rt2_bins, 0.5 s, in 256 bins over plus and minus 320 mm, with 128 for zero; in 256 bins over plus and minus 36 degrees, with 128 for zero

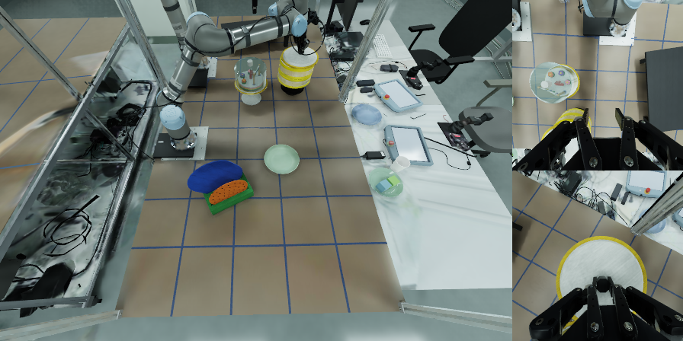R 702 91 293, 22 12 -97, 49 -87 0, 27. L 427 253 438, -1 0 -100, -5 100 0, 57. Camera 424 -1125 998, 0 49 -87, 100 -1 -1

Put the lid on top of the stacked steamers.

0 128 127 128 128 127 128 254 128 128 128 128 128 128 89
